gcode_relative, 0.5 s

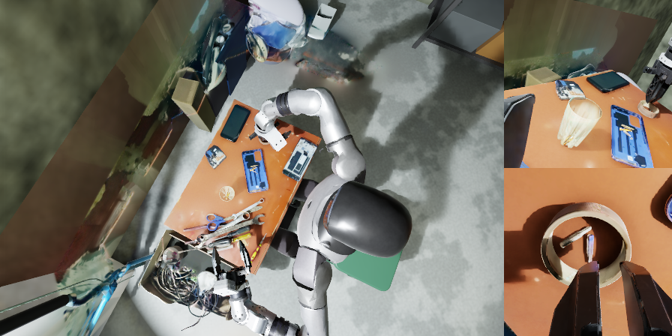R 269 -201 41, -1 -2 -100, 37 93 -3, 11. L 201 193 191, 65 -76 -1, -71 -62 34, 77. Camera 173 94 933, 9 -19 -98, -90 -44 0

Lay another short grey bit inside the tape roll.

T1 G91 G1 X-27.9 Y108.2 Z1.3 A0.8 B-0.3 C17.9 S10.2
T2 G91 G1 X0.0 Y0.0 Z0.0 A0.0 B0.0 C0.0 S78.2
